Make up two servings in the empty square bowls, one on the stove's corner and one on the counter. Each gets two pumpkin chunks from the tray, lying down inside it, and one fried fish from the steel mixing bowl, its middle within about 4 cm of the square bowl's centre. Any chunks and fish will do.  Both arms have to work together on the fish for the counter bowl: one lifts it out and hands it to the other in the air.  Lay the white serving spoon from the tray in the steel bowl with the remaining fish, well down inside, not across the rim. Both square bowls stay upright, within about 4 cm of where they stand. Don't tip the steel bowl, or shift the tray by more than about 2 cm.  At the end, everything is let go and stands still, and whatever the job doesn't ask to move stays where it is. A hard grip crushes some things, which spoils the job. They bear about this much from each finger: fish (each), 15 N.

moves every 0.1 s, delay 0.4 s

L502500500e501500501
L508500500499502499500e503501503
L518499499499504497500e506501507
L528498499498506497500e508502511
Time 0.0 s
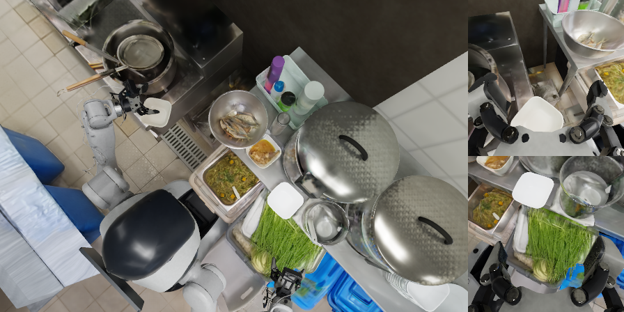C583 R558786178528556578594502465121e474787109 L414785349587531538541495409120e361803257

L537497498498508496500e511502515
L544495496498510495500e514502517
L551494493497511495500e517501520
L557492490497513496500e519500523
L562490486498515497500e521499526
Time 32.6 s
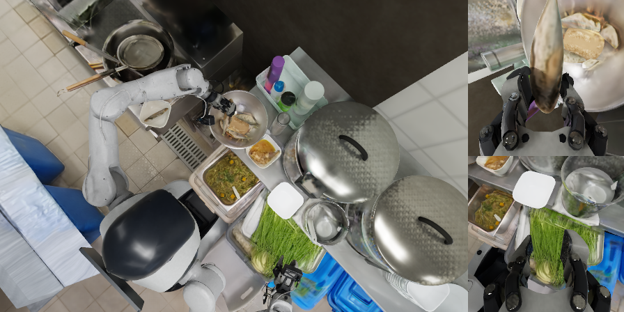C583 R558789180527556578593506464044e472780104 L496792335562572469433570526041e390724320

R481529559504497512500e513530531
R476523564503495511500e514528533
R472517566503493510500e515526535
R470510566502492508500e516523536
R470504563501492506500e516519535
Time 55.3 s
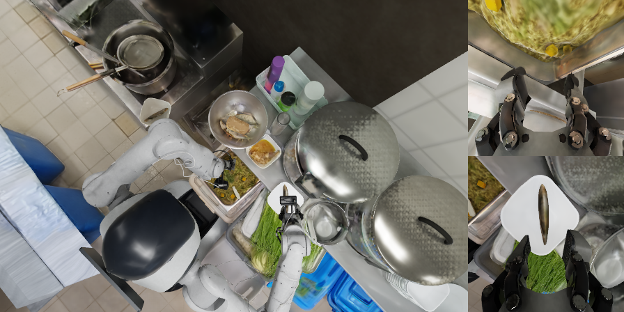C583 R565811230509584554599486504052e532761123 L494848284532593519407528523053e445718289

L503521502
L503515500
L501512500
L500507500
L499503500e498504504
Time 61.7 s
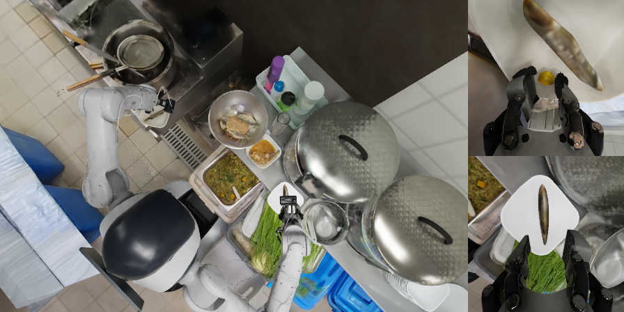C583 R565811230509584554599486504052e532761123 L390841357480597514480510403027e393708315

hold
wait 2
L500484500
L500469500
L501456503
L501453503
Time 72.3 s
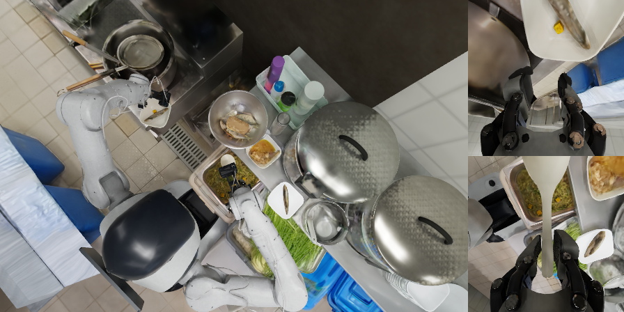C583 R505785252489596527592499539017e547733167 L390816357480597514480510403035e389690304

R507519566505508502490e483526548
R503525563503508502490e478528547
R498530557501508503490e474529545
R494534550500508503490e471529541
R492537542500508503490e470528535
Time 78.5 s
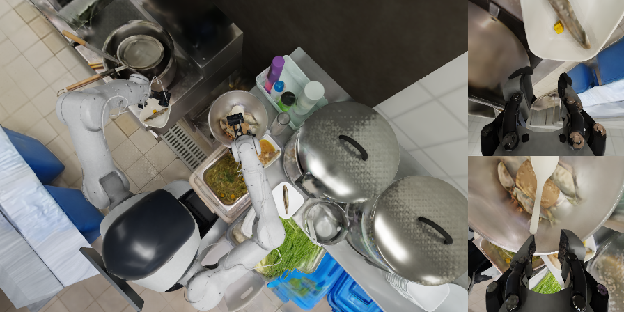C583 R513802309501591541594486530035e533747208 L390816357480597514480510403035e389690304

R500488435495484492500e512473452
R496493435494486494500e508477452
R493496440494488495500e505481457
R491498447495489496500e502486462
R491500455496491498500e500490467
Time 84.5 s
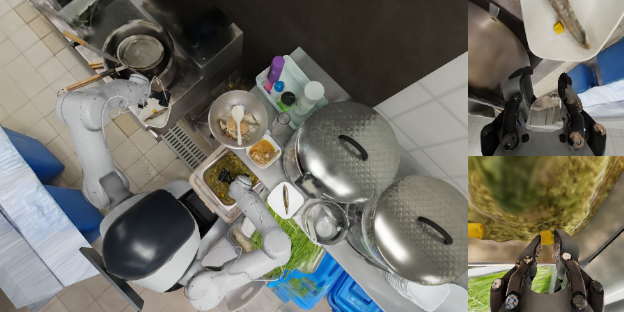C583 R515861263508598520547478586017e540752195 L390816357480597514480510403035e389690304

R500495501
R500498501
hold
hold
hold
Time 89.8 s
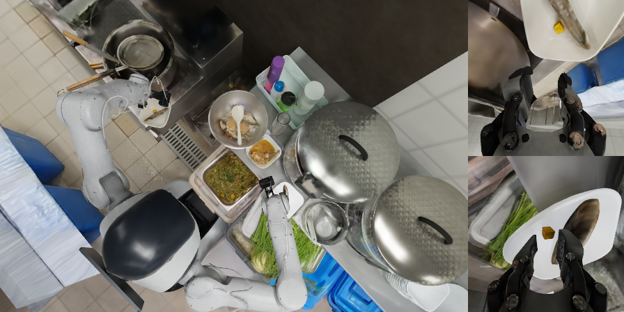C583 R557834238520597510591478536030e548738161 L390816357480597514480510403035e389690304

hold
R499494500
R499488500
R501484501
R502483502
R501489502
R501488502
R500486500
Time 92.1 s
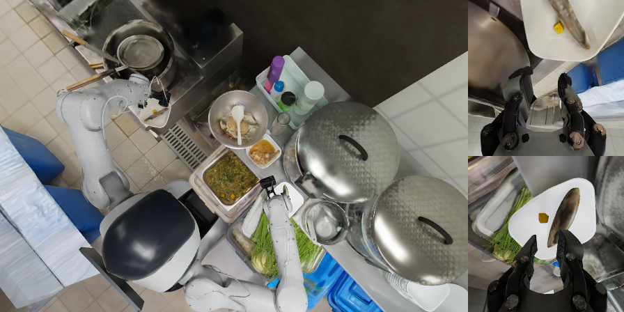C583 R556822238519598510591478536030e547734158 L390816357480597514480510403035e389690304

L584496413494508491500e516492490
L567493408494508494500e516492490
L545491414494508498500e514493490
L526492431495507500500e511495492
L513495457498505500500e506497495
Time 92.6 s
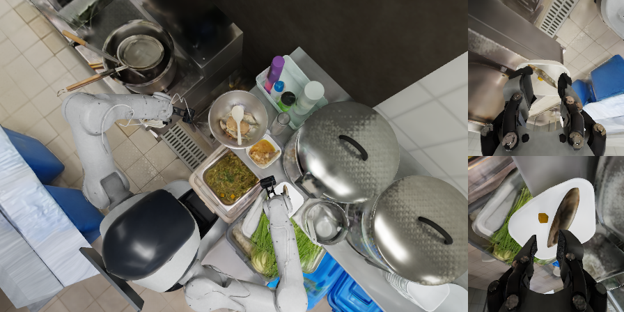C583 R556822238520598510591478536030e547734158 L423817337494599512477510403035e394688302

L504498483e502498498
L501499496
hold
hold
hold
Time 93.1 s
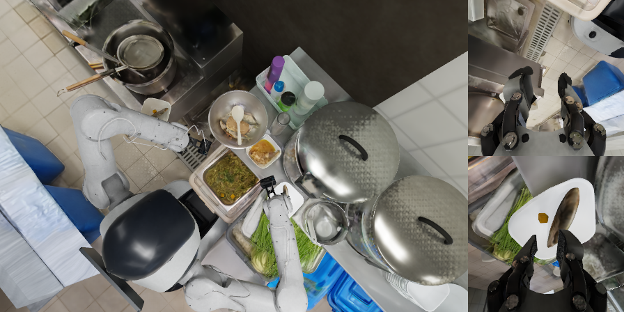C583 R556822238520598510591478536030e547734158 L444814300500600504467503406035e401685298

L503502501e503502501
L513508501502503500500e515507503
L527517500504505500500e530515505
L541526493504507499500e544525506
L553535480502508498500e552535505
L562542461500509496500e557546503
L565546441497509495500e556555499
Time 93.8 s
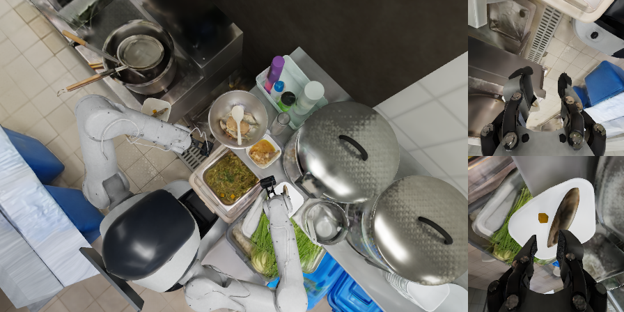C583 R556822238520598510591478536030e547734158 L446815300500600505465505406035e403686298

L563547422493507494500e553561493
L556542411490504493500e545562488
L547534408489502494500e536558485
L536524414489500495500e527551483
L525515430490499496500e518539486
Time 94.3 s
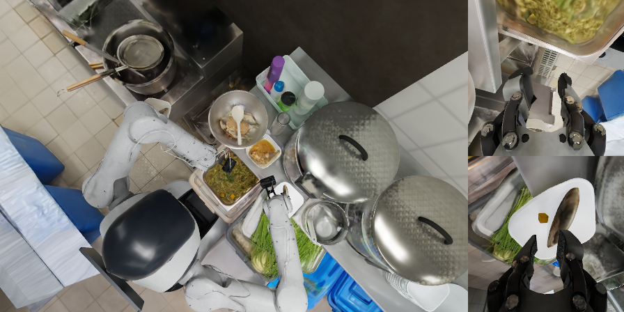C583 R556822238520598510591478536030e547734158 L477834283508599508453511413035e430707299

L514508457493499498500e510524491
L506504483497499499500e504510496
L502501497
hold
hold
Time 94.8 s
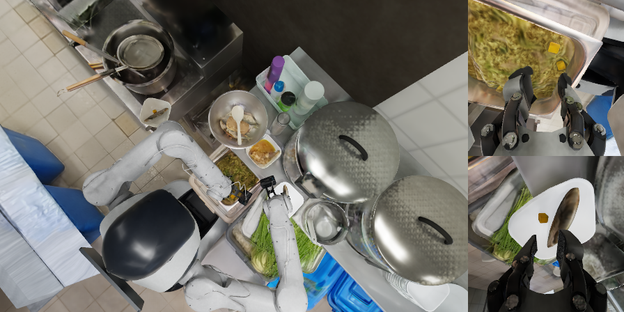C583 R556822238520598510591478536030e547734158 L496847244517598491451501413035e445731292

hold
L501515498
L502530497
L500530497
L500528497
L502530497
L500529498e499529495
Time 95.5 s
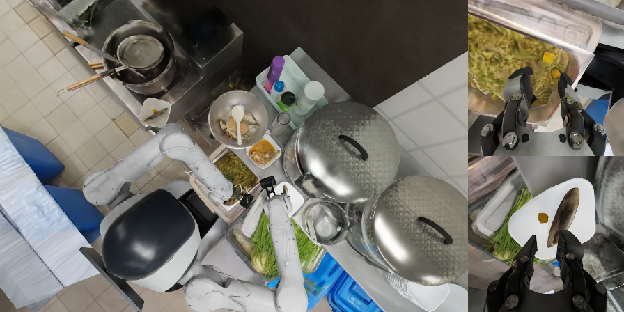C583 R556822238520598510591478536030e547734158 L498849242519598490452500412035e447734291

L500523498e497526498
L500516497
L501512499
L500507499
L499503500
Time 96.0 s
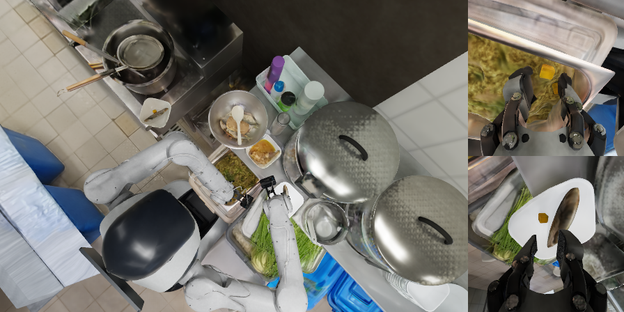C583 R556822238520598510591478536030e547734158 L499864240519598490452501412035e449747287

L500501500500501500494
L500501500500501500494
L500501500500500500488
L500500500500500500488
L500500501500500500488
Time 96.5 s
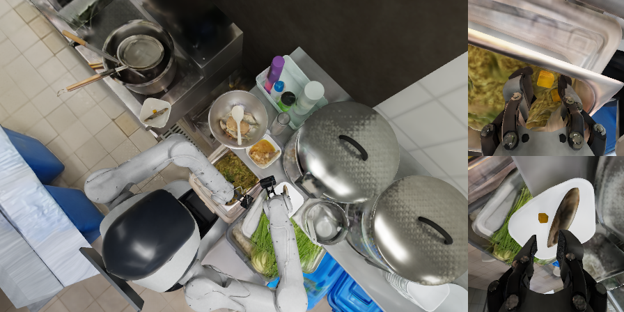C583 R556822238520598510591478536030e547734158 L499869240518598490452500412035e448752286

L500500501500500500488
L500500501500500500494
L500500501500500500494
L499488501500500500494
L497476502500500500504
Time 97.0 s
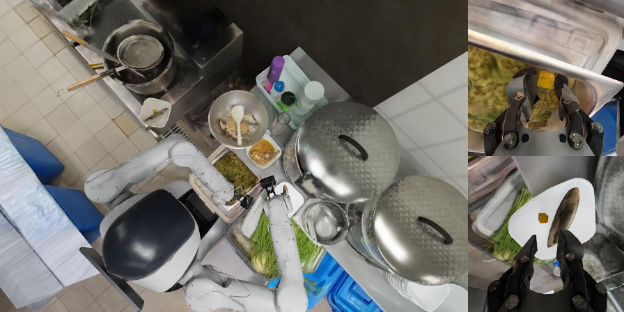C583 R556822238520598510591478536030e547734158 L499869240518598490452500412025e448751286

L498464503e493479517
L497458503e491475518
L494449504
L491443507
L490441512
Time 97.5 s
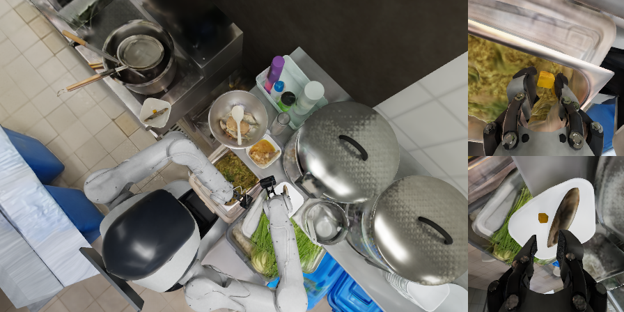C583 R556822238520598510591478536030e547734158 L498863240518598490452500412025e447747289

L488441514
L486442516
L486443516
L487446515
L488448514
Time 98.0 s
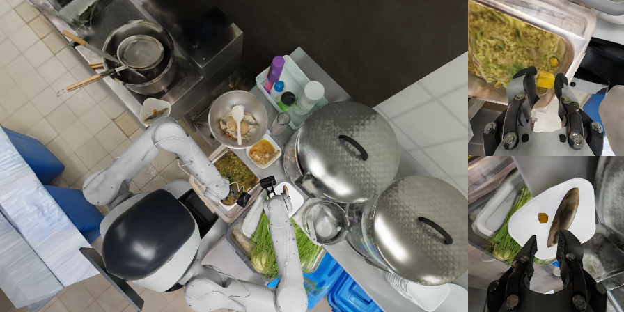C583 R556822238520598510591478536030e547734158 L493837244517598489452499412025e440730298

L493469507
L499489502
hold
hold
hold
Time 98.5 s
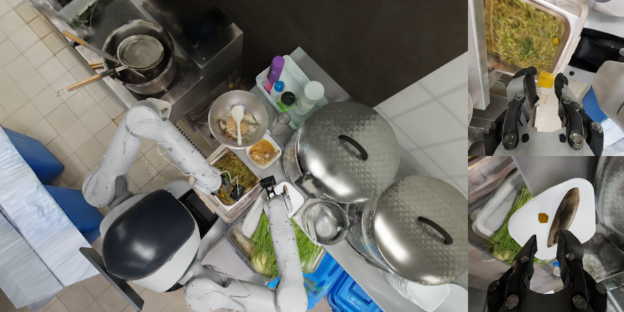C583 R556822238520598510591478536030e547734158 L486813251517598490452499412025e426713306

L499501503e499499500
L496504511501497501500e497496500
L492509524502493503500e493493501
L487512538504490503500e489490502
L482514550505486503500e484487503
L476515559505483504500e480484502
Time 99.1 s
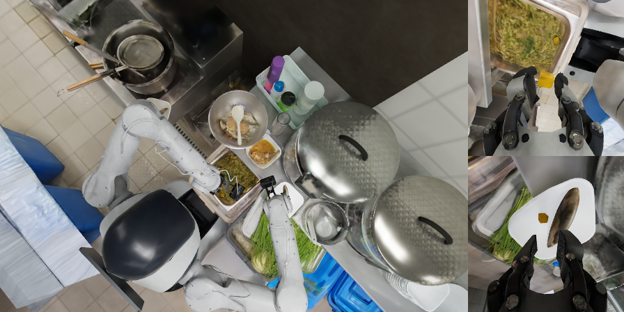C583 R556822238520598510591478536030e547734158 L486810252518598490452500412025e424711306

L470514566505480504500e478482502
L464512571506478503500e474482501
L458510575506476503500e471482501
L452507575506474502500e469482500
L446503573506472501500e467482498
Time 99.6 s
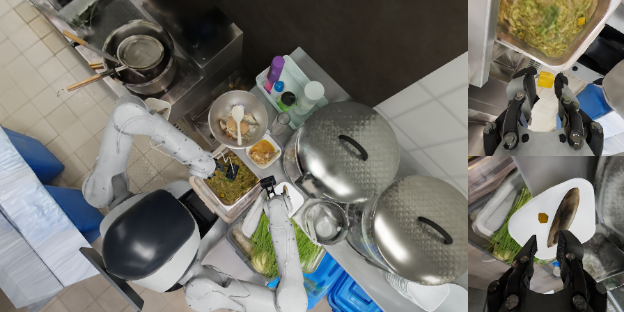C583 R556822238520598510591478536030e547734158 L478816271514599498470502405025e418706307

L441501568505471500500e466484497
L438500562505471499500e465486497
L435499554505471499500e465489496
L434499546505472498500e466491495
L437499538504474498500e468493494
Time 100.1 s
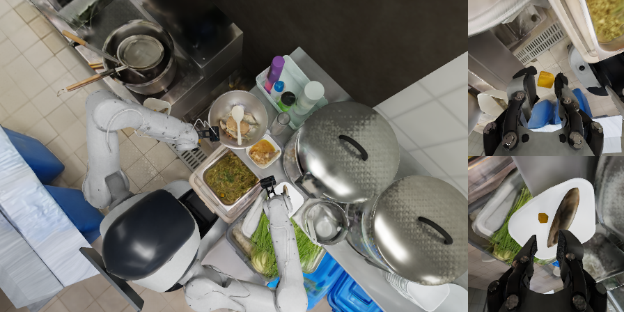C583 R556822238520598510591478536030e547734158 L454821310508599513519511402025e401696307

L440500529503476499500e471495495
L446501521503479498500e474497495
L453502514503482498500e478498495
L461502509502485499504e482499496
L471502506501489500500e487500497
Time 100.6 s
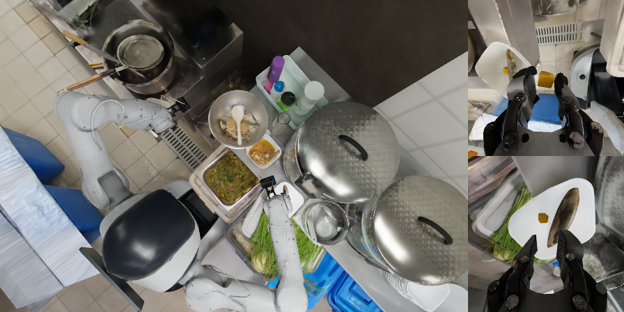C583 R556822238520598510591478536030e547734158 L422821334502597523563516424025e385691305

L483501503501493500500e492500498
L493500501e497500499
hold
hold
hold
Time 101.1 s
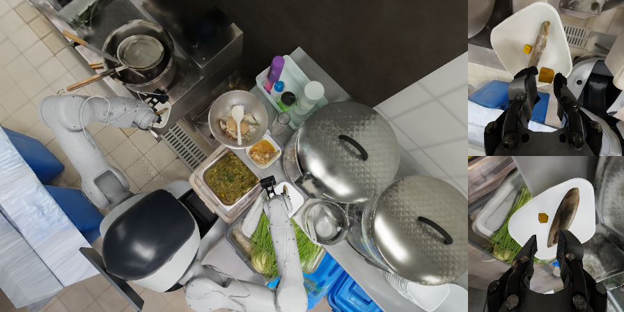C583 R556822238520598510591478536030e547734158 L403822340498597526581517444022e376691303

hold
L499515500500501500500
L499530500500503500500
L498530498
L498525499
L500523500500502500500
L499523499
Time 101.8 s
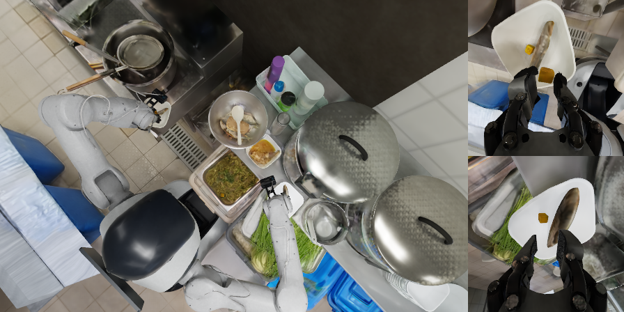C583 R556822238520598510591478536030e547734158 L402824340498596527582517445022e375692304

L499521499
L499512500
L500504500
L501501501500500500514
L501500501500500500510
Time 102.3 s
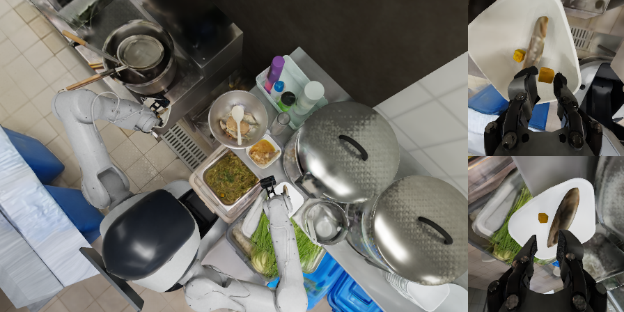C583 R556822238520598510591478536030e547734158 L402838340499596527580517442022e377702311

L500500500500500500506
hold
hold
hold
hold
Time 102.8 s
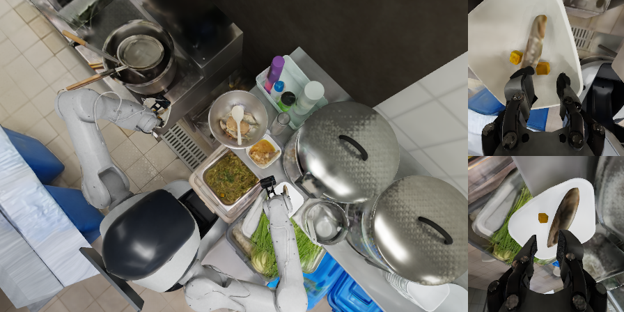C583 R556822238520598510591478536030e547734158 L402840340499596527580517442032e377704312

hold
L500482500
L500464500
L502451502501500500540
L502447502501500500540
L502449502501500499531
L501452503501500499512
L500472502
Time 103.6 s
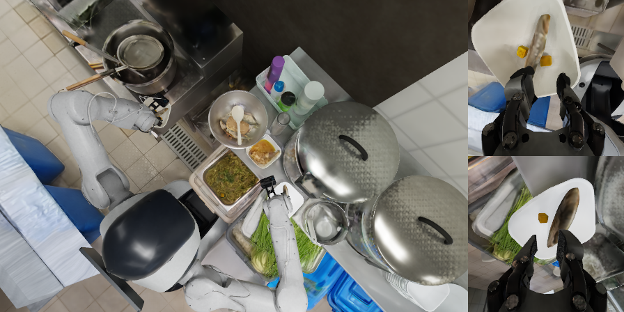C583 R556822238520598510591478536030e547734158 L401831339498597526580517442038e376697308

L501490502
hold
hold
hold
R496499502500501501500e500498502
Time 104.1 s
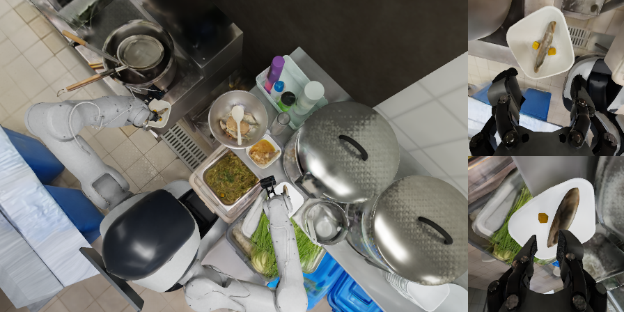C583 R556822238520598510591478536030e547734158 L402811340499596527580517443074e374683294

R486497508501503503500e500495507
R473495514503505506500e500489513
R463493518503507507500e499483518
R458492517502509507500e497479523
R456491515501511507500e495475525
R458491508499514506500e492472525
R464491502497515503500e490471524
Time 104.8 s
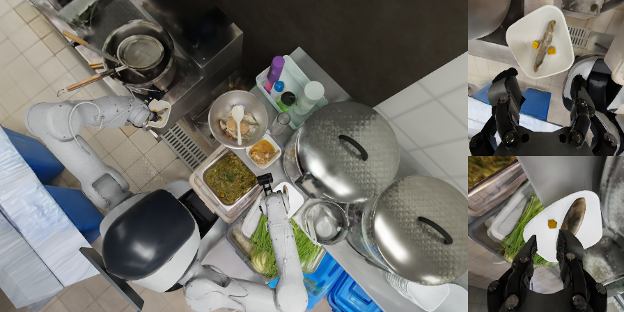C583 R551821240515598512593482531030e547732160 L402811340499596527580517442074e374683294

R472492496496515501500e488472522
R479494491495514499500e487473519
R486495489494513497500e488477516
R491496490495510497500e490483513
R496498493497505498500e493489507
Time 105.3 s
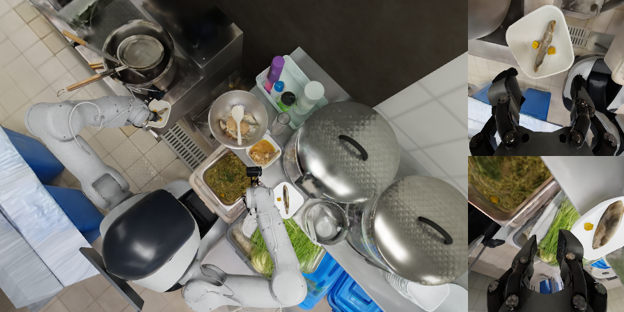C583 R529817246506599509600494506030e544720173 L402811340499596527580517442074e374683294

R499499497e497495502
hold
hold
hold
hold
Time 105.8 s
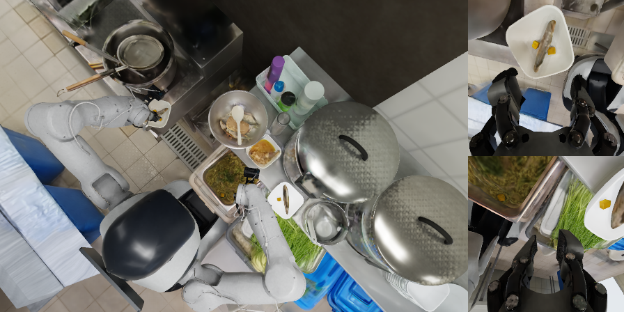C583 R522815241509600500599491486030e539711180 L402811340499596527580517442074e374683294

R498503501500501501500e500501502
R491511504501503503500e500504507
R484521507501505505500e500509515
R476532508500508507500e500515523
R471540510500511508500e499520529
R468545509500512508500e497524532
R468549507499513507500e495528533
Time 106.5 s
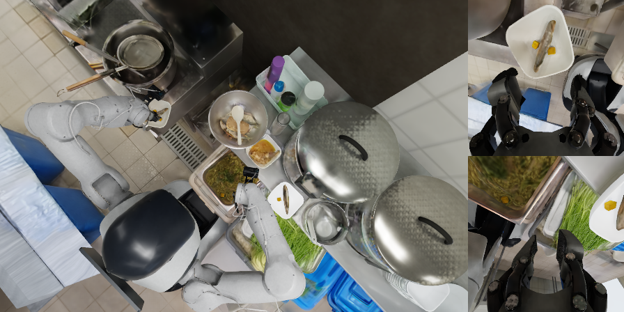C583 R519817242507600501598494483030e539712182 L402811340499596527580517442074e374683294

R468551504498514505500e493532534
R469551500497515503500e491534533
R471549497496514501500e489535531
R474546493495512499500e487534527
R476541491496510498500e487531523
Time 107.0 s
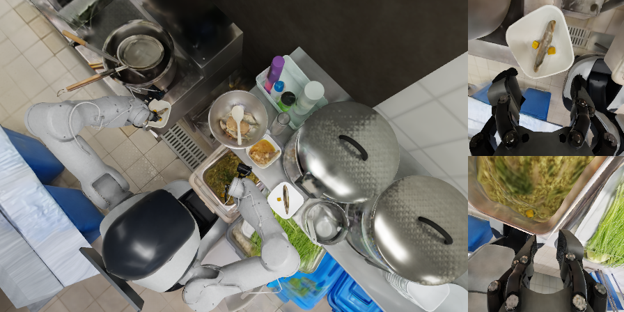C583 R505835248494600502593506465030e538720195 L402811340499596527580517442074e374683294

R480534489496508498500e488526518
R486525490496506498500e491520512
R492515494498503499500e494513507
R497507497e498505503
R501503499
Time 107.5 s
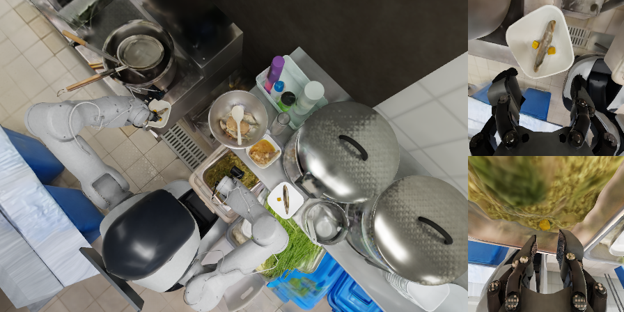C583 R490859246494600498581504441030e532737210 L402811340499596527580517442074e374683294

hold
hold
hold
hold
R499506498
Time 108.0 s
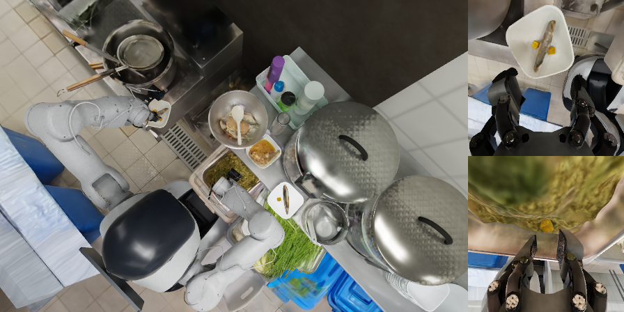C583 R487864244495600496579501438030e529742213 L402811340499596527580517442074e374683294

R497512497500500499505
R496515495
R496514495e491504509
R497514496e491503510
R500513497
R500511498
R499510498
R498509498
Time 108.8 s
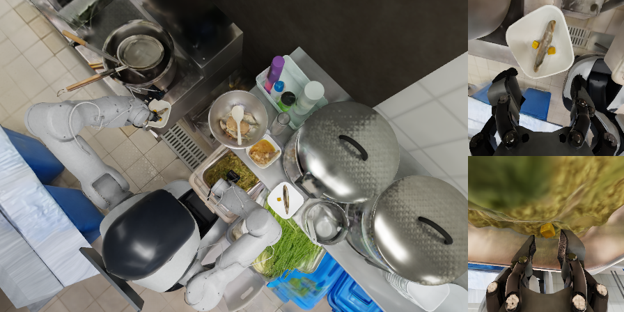C583 R486870243495600496578501438035e528745215 L402811340499596527580517442074e374683294

R497506497
R497503497e497499503
R497501497e497498503
R497500497
R497500497499500501494
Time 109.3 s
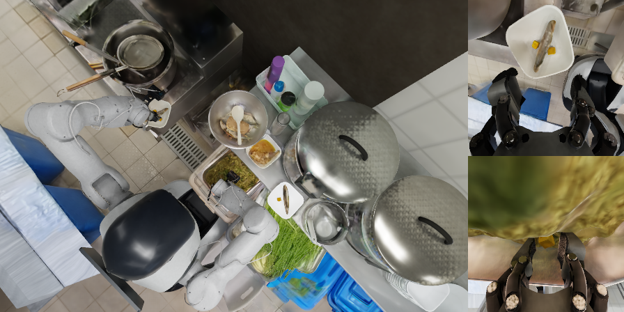C583 R486875243497600496579500438035e526748217 L402811340499596527580517442074e374683294

R497500496499500501494
R497500497499500501488
R497500498499500501488
R497500498499500501488
R497500498499500501488
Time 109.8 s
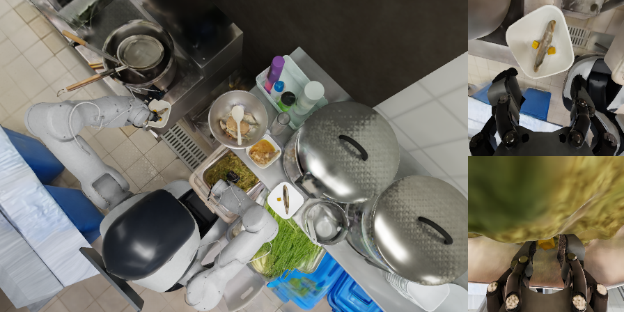C583 R486876243497600497579500438032e525748217 L402811340499596527580517442074e374683294

R497500498500500501494
R497500499500500501494
R499494499500500501494
R500488500499500501504
R502485502
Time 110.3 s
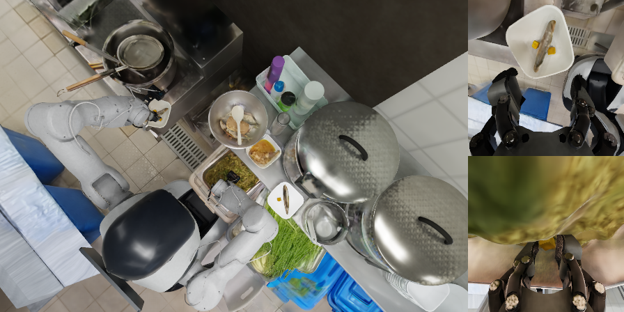C583 R486876242497600496579500438026e525748217 L402811340499596527580517442074e374683294

R502489503
R504489504
R506486505
R507484507e498482501
R507489507e497485503
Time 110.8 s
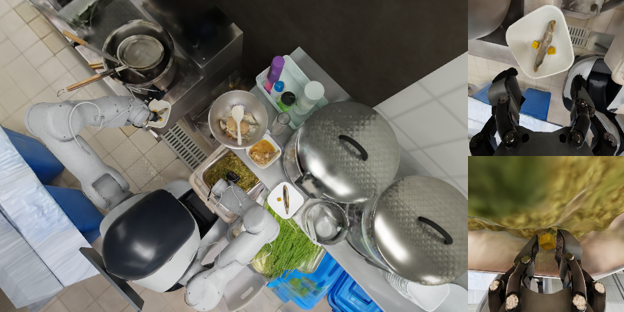C583 R486872242495600494579501438026e525745217 L402811340499596527580517442074e374683294

R507495506502500498500
R506499504
R506500504
R506500504
R506499504
